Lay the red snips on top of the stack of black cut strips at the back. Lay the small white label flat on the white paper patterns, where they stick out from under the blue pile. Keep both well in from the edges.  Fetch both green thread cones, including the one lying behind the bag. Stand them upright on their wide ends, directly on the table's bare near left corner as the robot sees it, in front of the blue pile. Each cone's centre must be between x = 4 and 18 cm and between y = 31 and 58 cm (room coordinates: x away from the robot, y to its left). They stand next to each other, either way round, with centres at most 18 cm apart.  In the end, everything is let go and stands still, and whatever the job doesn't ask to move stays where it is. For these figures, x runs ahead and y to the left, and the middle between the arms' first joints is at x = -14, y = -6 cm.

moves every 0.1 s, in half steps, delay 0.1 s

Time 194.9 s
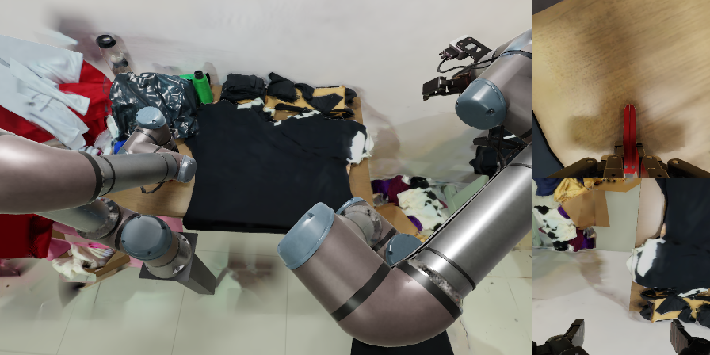C561 R617637388502588548400501504087 L417740384500600500413500550014

L500500500500500500486
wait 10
L504456504500504500490
L506410508502510502490
L517384523506524504490
L528372534508538506490
L535376546512550507490
L539382552512556507490
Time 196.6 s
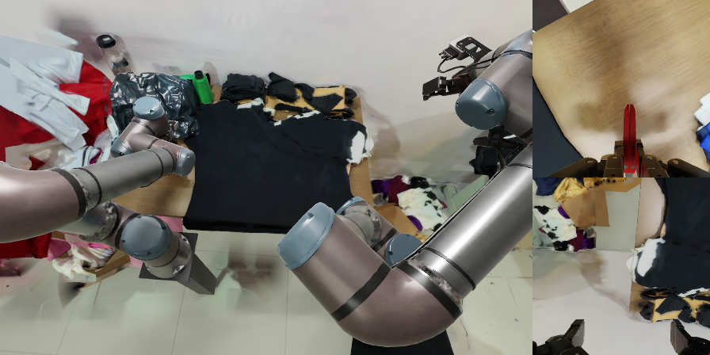C561 R617637388502588548400501504087 L419728386499600502418498557014

L541388556514560507490
L543390558514562507490
L545392558514562507490
L545392560515562509490
L545392560515562509490
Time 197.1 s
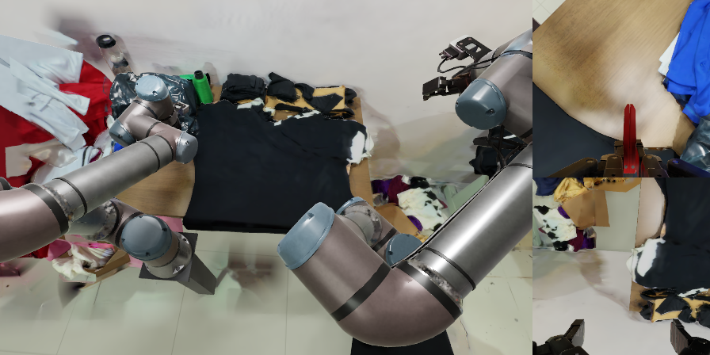C561 R617637388502588548400501504087 L425712394497599510439490579014

L545394560517562509490
L545394560517564509490
L545394558516564507490
L545394558514564507490
L545392558514562507490
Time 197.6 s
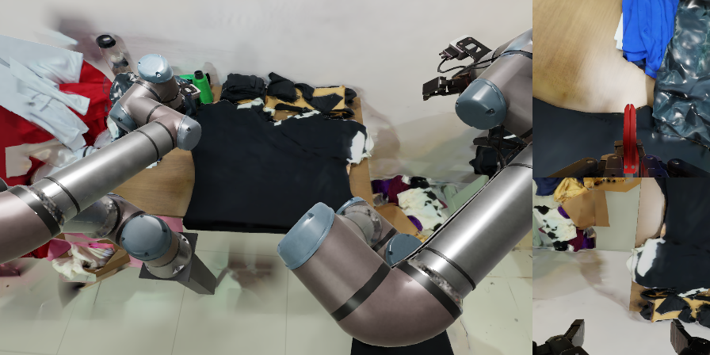C561 R617637388502588548400501504087 L431696403497598519468481593014

L545392560515562509490
L545392560515562509490
L535420546512548507490
L524444531508532506490
L515468517504518502490
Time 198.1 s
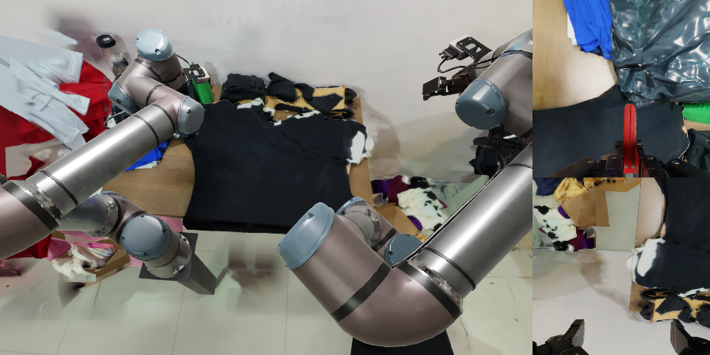C561 R617637388502588548400501504087 L437681411500597526498474597014

L509484510502510502490
L504492504
L504496502
hold
hold
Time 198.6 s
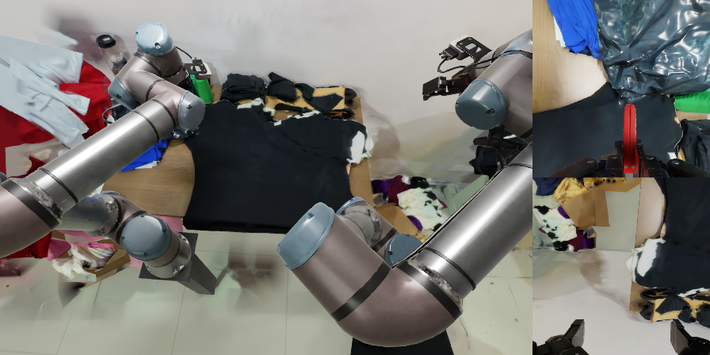C561 R617637388502588548400501504087 L439678413501596528505472596014

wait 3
L502500508
L514500529
L530498564
L550500605
L570510648
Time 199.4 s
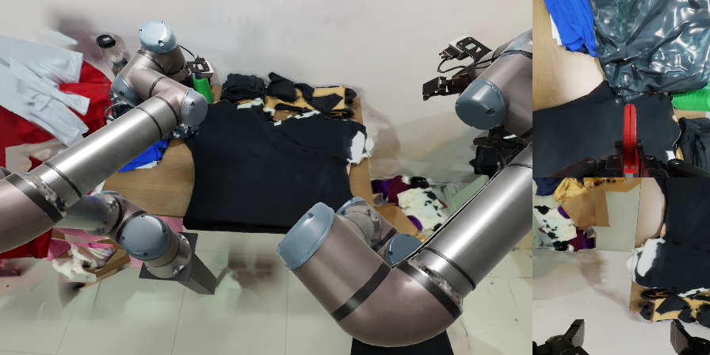C561 R617637388502588548400501504087 L441678416501596527505473596014

L587524685
L600546717
L608572738
L583566688
L583588692
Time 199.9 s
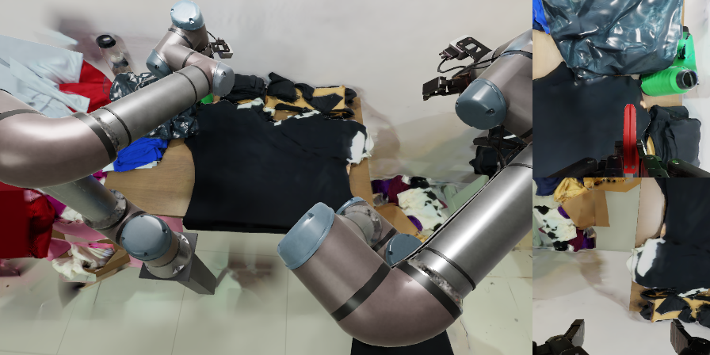C561 R617637388502588548400501504087 L454682443501596527505473596014

L579608692
L579630700
L561608657
L554618649
L548618634
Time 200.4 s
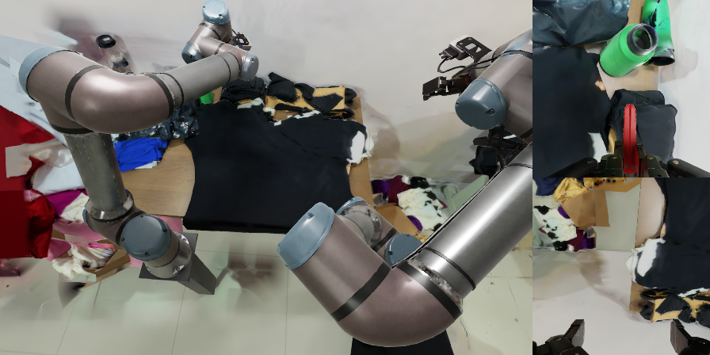C561 R617637388502588548400501504087 L466697471501596527505473596014

L541614618
L531596594
L520566563
L510540537
L503522520
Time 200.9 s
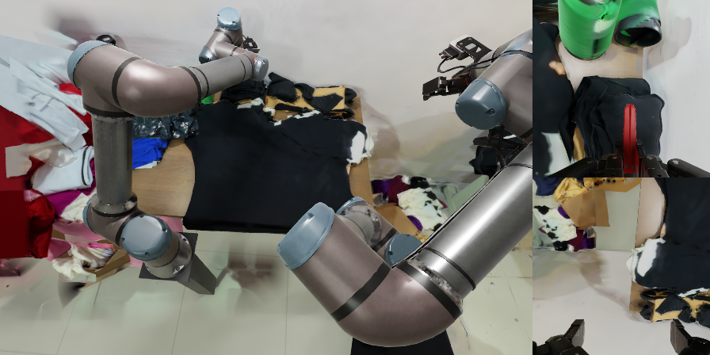C561 R617637388502588548400501504087 L472712487501596527505473596014

L501510510
L498506506
L498502502
hold
hold
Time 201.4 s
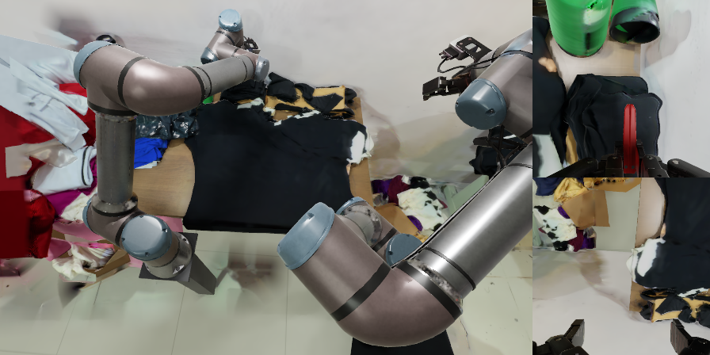C561 R617637388502588548400501504087 L472714489501596527505473596014

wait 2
L502502500
L504506502
L506508504
L508510506
L510512505
L510512505
L510510505
L510510503
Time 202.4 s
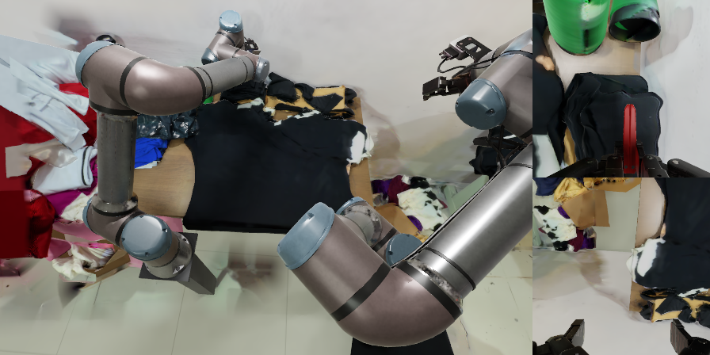C561 R617637388502588548400501504087 L472716490501596527505473596014

L508510504
L508508504
L508508504
L508508504
L508508504
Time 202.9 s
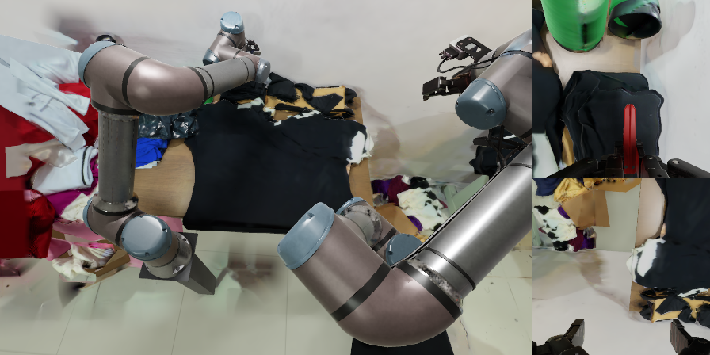C561 R617637388502588548400501504087 L473717490501596527505473596014

L506508504
L506508504
L506508504
L506506504
L508506504
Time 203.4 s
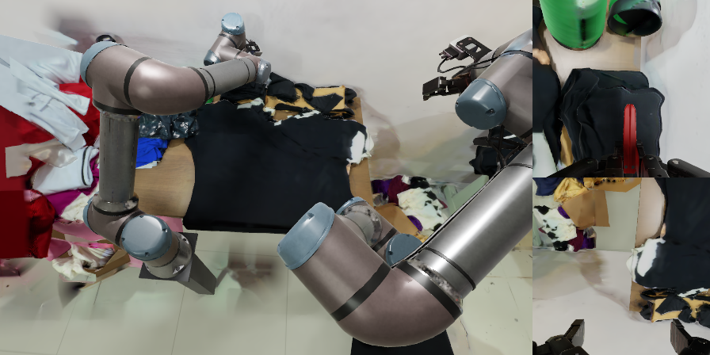C561 R617637388502588548400501504087 L474718491501596527505473596014

L506506504
L506504504
L504504502
L504502502
L504502502
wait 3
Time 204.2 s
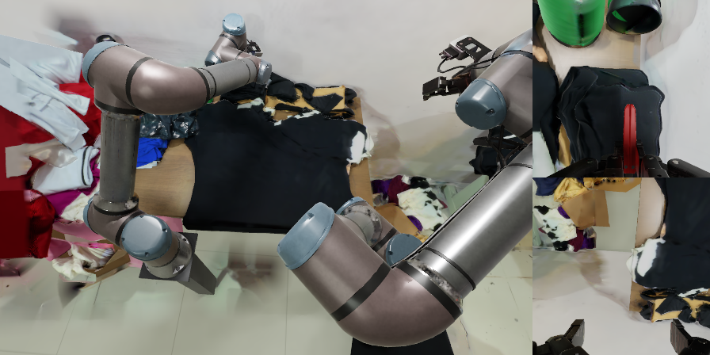C561 R617637388502588548400501504087 L475719491501596527505473596014

L502500500500500500517
L500500500500500500517
L500500500500500500517
L498500500500500500517
L498500500500500500509
